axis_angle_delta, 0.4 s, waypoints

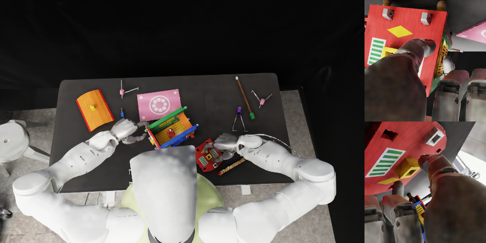R 298 -180 26, -32 48 -82, -84 -55 0, 37, tips -43 -69 201, -40 -113 200, -20 -74 103, 1 -77 96, 20 -84 87. L 415 127 80, 13 -67 -73, 89 -24 38, 20, tips -43 78 197, -42 107 198, -20 74 102, 0 76 96, 18 82 86. Camera 58 -20 1217, 33 -2 -94, -3 -100 1

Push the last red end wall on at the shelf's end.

right position: -0.3 0.4 -0.8; rotation: -0.38 -0.18 0.91 0.1; gripper: 3.8; thumb: 0.0 0.0 0.0; index: 0.0 0.0 0.0; middle: 0.0 0.0 0.0
left position: 0.0 0.0 0.0; rotation: -0.93 0.35 -0.10 0.1; gripper: 2.0; thumb: 0.0 0.0 0.0; index: 0.0 0.0 0.0; middle: 0.0 0.0 0.0
